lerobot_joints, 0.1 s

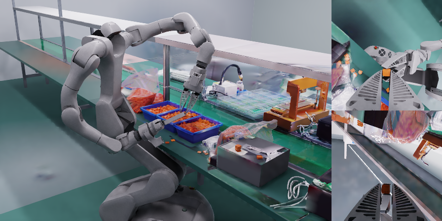R joints -111 -14 -20 -86 142 -53 35, 410 -36 222, 83 34 45, -19 92 -35, 30. L joints -26 22 112 -89 -73 58 -55, 418 -28 240, -27 -26 -93, -95 -10 30, 20. Camera 908 -1672 869, -32 88 -34, 94 34 0
{"right_j1.pos": -111.1, "right_j2.pos": -14.2, "right_j3.pos": -20.4, "right_j4.pos": -85.6, "right_j5.pos": 141.8, "right_j6.pos": -53.5, "right_j7.pos": 35.3, "right_grip.pos": 25, "left_j1.pos": -26.3, "left_j2.pos": 21.9, "left_j3.pos": 112.0, "left_j4.pos": -88.6, "left_j5.pos": -73.0, "left_j6.pos": 58.4, "left_j7.pos": -55.0, "left_grip.pos": 16}

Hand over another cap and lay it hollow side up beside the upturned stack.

{"right_j1.pos": -111.3, "right_j2.pos": -14.1, "right_j3.pos": -20.2, "right_j4.pos": -85.7, "right_j5.pos": 141.7, "right_j6.pos": -53.4, "right_j7.pos": 35.5, "right_grip.pos": 21, "left_j1.pos": -26.3, "left_j2.pos": 21.9, "left_j3.pos": 112.0, "left_j4.pos": -88.6, "left_j5.pos": -73.0, "left_j6.pos": 58.4, "left_j7.pos": -54.9, "left_grip.pos": 15}
